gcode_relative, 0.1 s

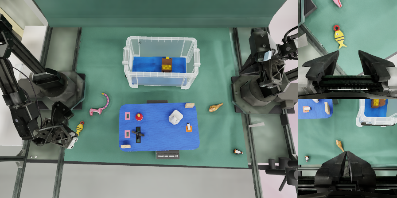R -28 -272 311, 0 43 -91, 100 1 0, 0. L -207 363 87, 17 -24 -96, -53 -84 11, 41. Camera -302 24 873, 30 2 -95, 2 -100 -1

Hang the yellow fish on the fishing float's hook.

T2 G91 G1 X1.1 Y2.7 Z-2.3 A0.9 B-1.0 C2.4 S41.3
